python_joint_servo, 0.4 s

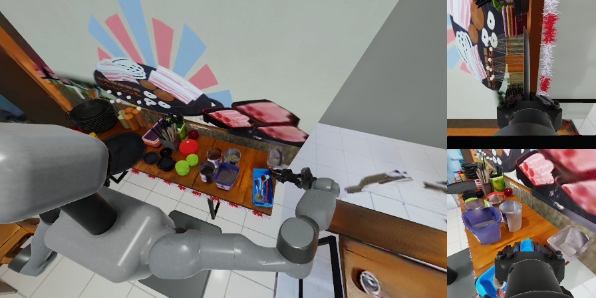R joints 59 18 -122 52 79 12 -75, 539 -504 215, 42 66 -62, 84 -54 0, 29. L joints 104 -64 -54 -78 52 -7 -40, 270 636 11, 92 39 -1, -1 0 -100, 14. Camera 12 -367 1018, 58 20 -79, 33 -95 0
right.servo_j([1.029, 0.316, -2.131, 0.900, 1.385, 0.212, -1.308])
right.gripper.move(0.029)
left.servo_j([1.812, -1.114, -0.950, -1.367, 0.908, -0.120, -0.696])
left.gripper.move(0.014)

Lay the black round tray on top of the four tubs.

right.gripper.move(0.030)
left.servo_j([1.939, -1.125, -1.034, -1.526, 0.862, -0.114, -0.645])
left.gripper.move(0.000)
